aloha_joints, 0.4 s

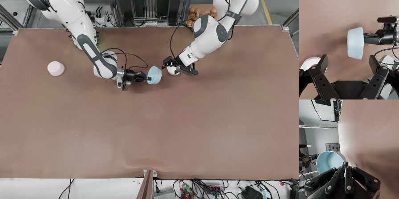R joints 25 28 16 -126 118 131 -68, 389 4 125, 2 94 -35, -3 -35 -94, 5. L joints -23 -3 -17 -135 -46 143 -3, 398 120 255, -2 -53 -85, -2 -84 53, 88. Camera 855 32 1036, -33 -3 -94, 0 100 -3
[-0.397, -0.058, -0.299, -2.358, -0.806, 2.500, -0.056, 1.00, 0.431, 0.493, 0.278, -2.198, 2.060, 2.288, -1.183, 0.05]

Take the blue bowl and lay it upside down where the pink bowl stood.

[-0.397, -0.058, -0.299, -2.358, -0.806, 2.500, -0.056, 1.00, 0.457, 0.531, 0.284, -2.140, 2.094, 2.295, -1.214, 0.00]
